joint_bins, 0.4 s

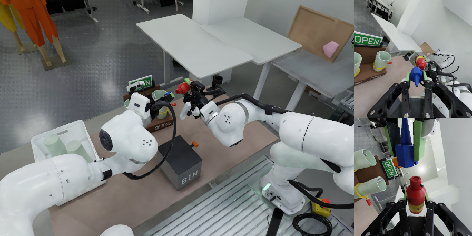R joints -15 -47 53 -148 -126 145 93, 466 -122 379, 97 5 22, -20 -28 94, 47. L joints -108 -46 53 -148 -26 198 18, 421 -7 389, 42 -88 -21, -57 -44 69, 36. Camera -182 337 982, 59 -38 -72, -54 -84 1

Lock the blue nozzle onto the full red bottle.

127 134 126 131 111 127 133 21 118 123 134 131 132 132 129 0
